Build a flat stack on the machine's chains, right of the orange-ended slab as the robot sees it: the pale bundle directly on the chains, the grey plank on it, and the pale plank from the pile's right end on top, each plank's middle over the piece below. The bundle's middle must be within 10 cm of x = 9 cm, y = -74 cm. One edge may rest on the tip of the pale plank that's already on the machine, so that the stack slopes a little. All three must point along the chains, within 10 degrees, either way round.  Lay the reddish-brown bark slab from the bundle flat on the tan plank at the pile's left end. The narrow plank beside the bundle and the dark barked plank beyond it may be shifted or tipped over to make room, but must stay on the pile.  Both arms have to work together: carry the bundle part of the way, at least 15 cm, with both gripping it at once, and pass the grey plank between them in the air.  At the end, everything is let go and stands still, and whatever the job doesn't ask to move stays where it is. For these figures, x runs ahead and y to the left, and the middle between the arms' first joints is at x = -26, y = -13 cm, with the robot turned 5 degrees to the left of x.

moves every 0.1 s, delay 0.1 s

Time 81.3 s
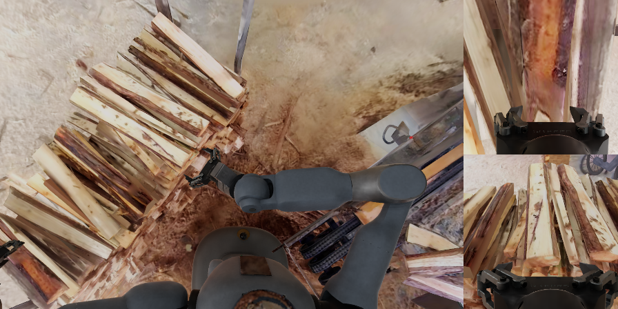C576 R467736302436564543555499584103e604669273 L309765225483598515437501422076e389633201

R491502502 L497508498
R493501502 L497505499e499502511
R493501500 L497504500e499501513
R494501501e493495502 L498504500
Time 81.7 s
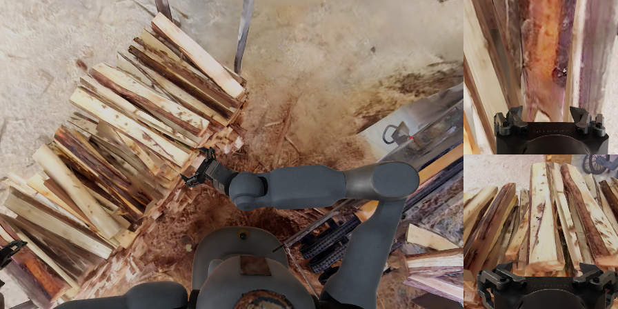C576 R464737302436564541554500584103e600669275 L308768224483598514438501422076e388635202

R494501501e493495502 L498505501
R495501501 L498505501
R496501500 L497503501
R498501501 L497500501
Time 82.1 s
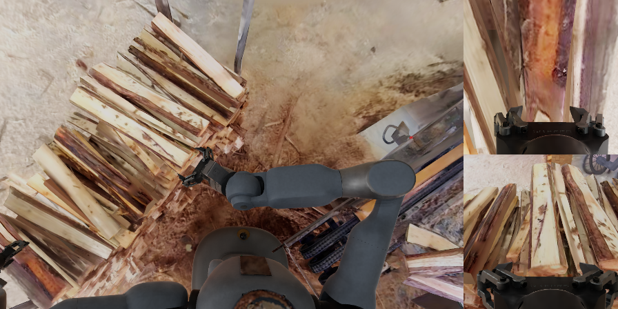C576 R462737303436564541554500584103e598668275 L308770224484598514437501422076e388636204

L497499501e501499506
L498499501e501499506
L498498501
L498498502
